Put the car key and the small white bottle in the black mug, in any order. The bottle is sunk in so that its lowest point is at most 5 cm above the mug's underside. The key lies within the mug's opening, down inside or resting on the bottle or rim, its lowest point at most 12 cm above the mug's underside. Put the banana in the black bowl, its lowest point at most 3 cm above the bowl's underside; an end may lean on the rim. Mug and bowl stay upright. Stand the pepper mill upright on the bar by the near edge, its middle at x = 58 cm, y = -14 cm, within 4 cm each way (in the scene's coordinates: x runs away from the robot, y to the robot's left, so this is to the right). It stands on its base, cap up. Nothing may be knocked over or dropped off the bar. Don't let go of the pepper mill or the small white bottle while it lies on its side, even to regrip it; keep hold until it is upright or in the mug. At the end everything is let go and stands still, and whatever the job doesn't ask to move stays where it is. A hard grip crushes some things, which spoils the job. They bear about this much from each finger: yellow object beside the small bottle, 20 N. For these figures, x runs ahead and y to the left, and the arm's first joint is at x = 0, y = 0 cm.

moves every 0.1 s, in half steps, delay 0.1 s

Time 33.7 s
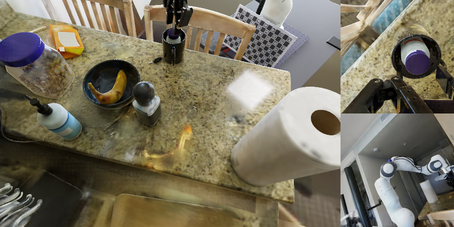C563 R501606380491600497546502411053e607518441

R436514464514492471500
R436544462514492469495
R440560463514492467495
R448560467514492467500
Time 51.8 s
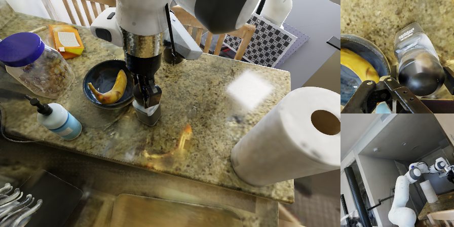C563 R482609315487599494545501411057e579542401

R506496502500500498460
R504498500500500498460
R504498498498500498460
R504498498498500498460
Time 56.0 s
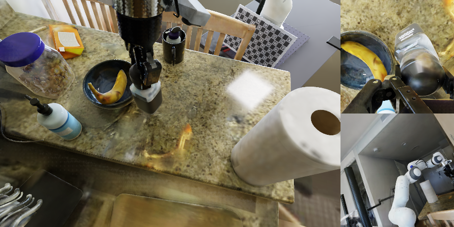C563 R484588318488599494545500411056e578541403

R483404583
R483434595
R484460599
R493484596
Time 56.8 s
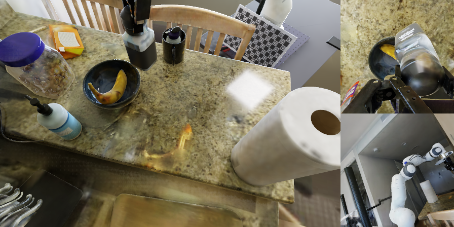C563 R479576345489599495545500411056e583531416

R493536592
R495540588
R495548584
R496554580
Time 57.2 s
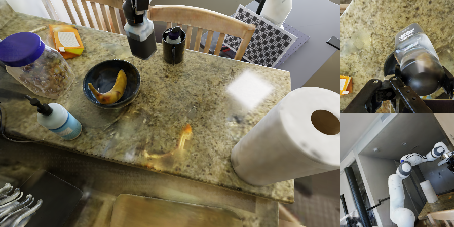C563 R478581358490599494545499411056e587526423

R494556576500498506490
R494564570500498506490
R494570564500498506490
R493562552500498506490
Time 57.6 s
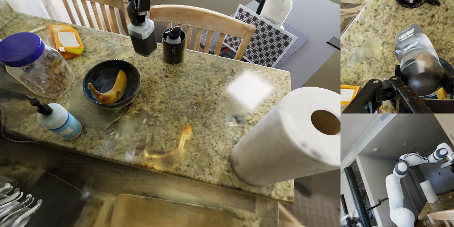C563 R477591369490599494545499411056e590523428

R494560540500498506490
R494554530500498508490
R493546522500498508490
R493532514500500506490
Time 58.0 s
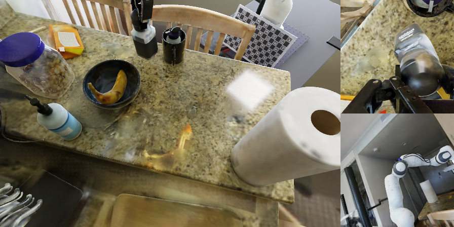C563 R477601374490599494545499411056e592523430

R493524510500500506490
R492518508500500506490
R490516505500498508490
R488514505500498508490
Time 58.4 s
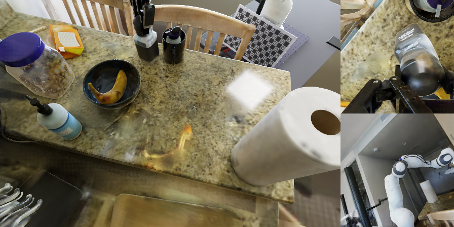C563 R478605375490599494545499411056e592522430

R488512505500498506490
R490512503500500506490
R488512503500500506490
R486510501500500506490
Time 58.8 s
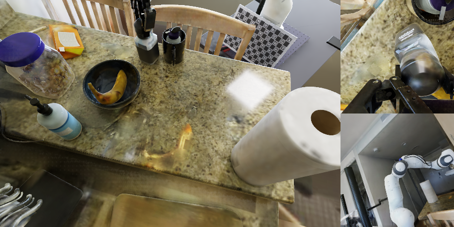C563 R478608376490599494545499411056e592522430

R486506501500500506490
R486502501500500506490
R484498499500500506490
R484496499500500506490
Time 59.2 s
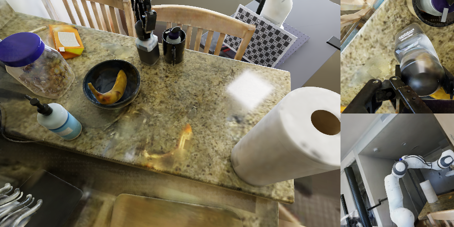C563 R478609376490599494545499411056e592522430

R484496499500500506490
R484496499500500506490
R488498501500500506531
R492500502500500504531
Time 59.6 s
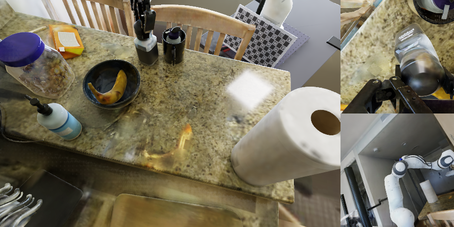C563 R477609375488599493545499411056e592522430

R496500502502498502531
R500502502502498500525
R502502502502498500517
R502502502502500500508
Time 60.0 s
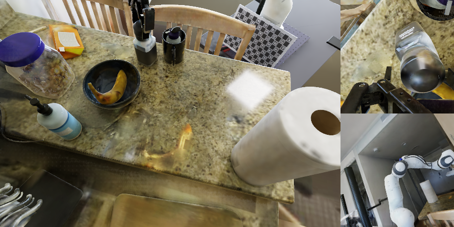C563 R476608376487599493545500411087e592522430

hold
hold
hold
hold
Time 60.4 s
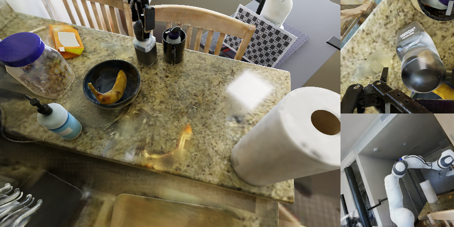C563 R476609376487599494546500411087e592522430

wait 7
R502464500
R504426500
R523392511
R543368522
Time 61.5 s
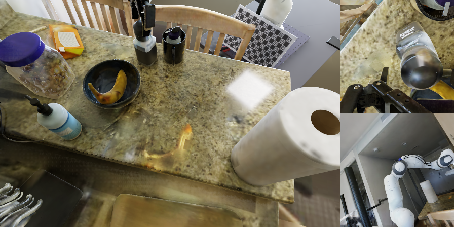C563 R477602376487599494545500411087e594521432

R539400520
R527440514
R514478505
hold
